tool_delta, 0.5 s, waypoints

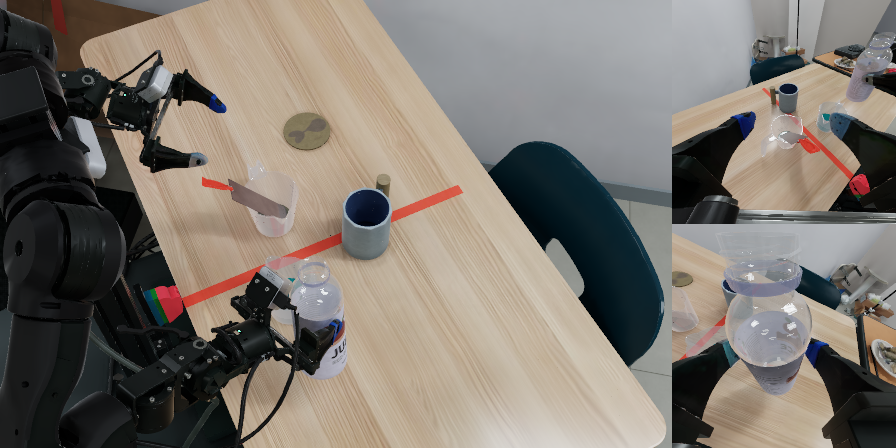R -25 950 440, 71 40 57, 69 -25 -68, 72. L -188 911 717, 95 24 -20, -20 1 -98, 94. Camera 1145, 0 85 52, 100 0 0

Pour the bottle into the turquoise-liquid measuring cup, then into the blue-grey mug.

R431451499488466454458
